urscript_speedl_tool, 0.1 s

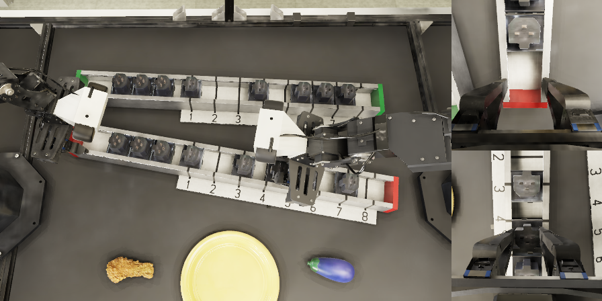R 93 617 171, -40 92 7, 19 0 98, 31. L -272 627 238, 20 98 -2, -18 2 -98, 45. Camera 684, -1 95 32, 100 1 0

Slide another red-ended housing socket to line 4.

speedl(in_tool([0.057, 0.001, 0.021, 0.00, -0.03, -0.02]), a=5) # right
rq_move(159) # right
speedl(in_tool([0.000, 0.000, 0.000, 0.00, 0.00, 0.00]), a=5) # left
rq_move(77) # left
